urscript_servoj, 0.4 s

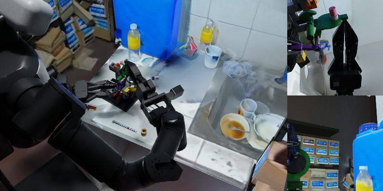R joints -29 -46 43 -85 -126 48 33, 435 -39 238, 25 95 21, 5 20 -98, 0. L joints -47 44 -111 -107 20 -22 57, 373 -28 138, 79 -62 6, -58 -77 -26, 11. Camera -143 -708 1068, 46 46 -76, 71 -70 0
servoj([-0.4988, -0.8098, 0.7583, -1.4831, -2.2020, 0.8438, 0.5726]) # right
rq_move(255) # right
servoj([-0.8245, 0.7723, -1.9344, -1.8675, 0.3456, -0.3874, 0.9876]) # left
rq_move(224) # left

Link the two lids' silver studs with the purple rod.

servoj([-0.8369, 0.7715, -1.9249, -1.8485, 0.3604, -0.4029, 0.9670]) # left
rq_move(255) # left
